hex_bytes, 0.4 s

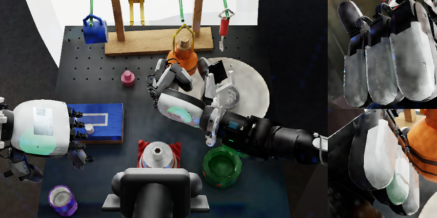R 33 749 521, -3 25 97, 100 2 2, 61, tips 19 111 78, 23 26 87, 22 75 6, 41 72 -3, 58 70 -12. L -196 740 289, 19 86 -48, 96 -6 28, 58, tips 25 -112 80, 29 -32 88, 13 -78 8, 31 -76 -3, 47 -74 -13. Camera 859, -1 87 48, 100 1 0

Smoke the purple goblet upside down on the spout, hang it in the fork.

8008008008008008008568008008008008008008008008008008008008008008007D77D68738B99408A8508800800800800800800800800800800800800800800800
